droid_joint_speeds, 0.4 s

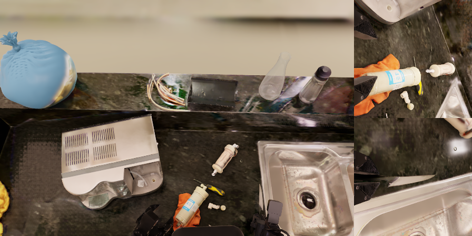R joints 34 -19 -7 -137 -55 60 -40, 275 -273 55, 48 -8 -87, -19 -98 -2, 13. L joints 45 30 -8 -144 3 38 -9, 272 121 114, 63 -42 -65, -59 -80 -5, 64. Camera 45 44 1298, 49 3 -87, 3 -100 -2

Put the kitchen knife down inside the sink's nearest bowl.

[-0.19, -0.28, -0.24, 0.24, -0.18, 0.09, 0.23, 1.00, -0.57, 0.23, -0.42, 0.03, -0.11, 0.40, -0.28, 0.38]
